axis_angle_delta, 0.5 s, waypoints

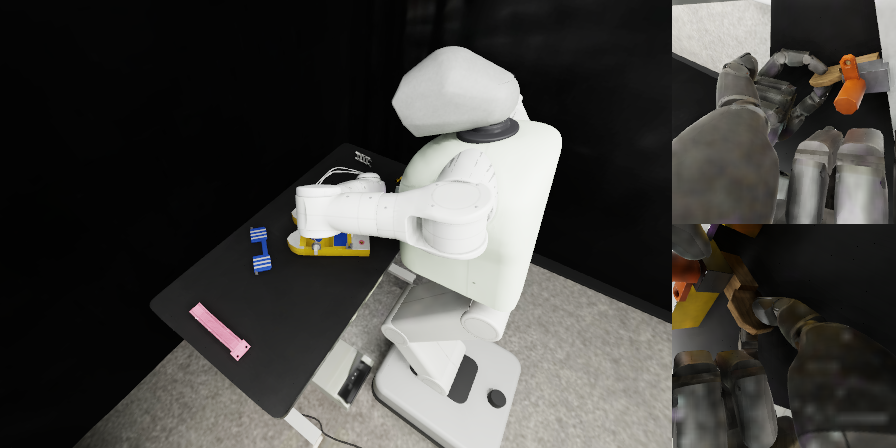R 244 -127 20, 71 48 -52, 51 -86 -9, 3, tips -38 -90 190, -39 -101 192, -24 -79 96, -4 -83 91, 16 -88 80. L 248 -100 98, -37 6 -93, 67 -67 -31, 93, tips -57 44 199, -59 153 198, -25 76 100, -5 79 94, 14 83 85. Camera -22 656 935, 36 -57 -74, -84 -54 0

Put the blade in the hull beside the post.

right position: 0.1 0.0 0.0; rotation: -0.98 -0.15 -0.12 0.4; gripper: 2.2; thumb: -0.1 0.2 0.1; index: 0.0 0.1 0.0; ring: 0.0 0.0 0.0; little: 0.0 0.0 0.0
left position: 0.1 -0.1 0.0; rotation: 0.32 -0.59 -0.75 0.3; gripper: 9.5; thumb: 0.0 0.0 0.0; index: 0.0 0.0 0.0; ring: 0.0 0.0 0.0
